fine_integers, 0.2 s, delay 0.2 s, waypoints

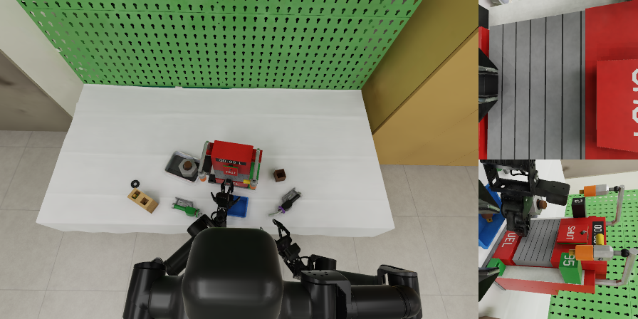R 249 -136 207, 81 55 -17, 56 -83 0, 55. L 466 47 93, 96 -11 -25, -11 -99 0, 22. Camera 70 -6 1249, 42 0 -91, 5 -100 2
24921,-13577,20666,-20587,-6349,-17269,5469,46600,4703,9306,24272,-1306,18756,2210

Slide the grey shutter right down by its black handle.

25026,-13523,20645,-20534,-6314,-17262,5492,46600,4703,7906,24418,-1310,18774,1462
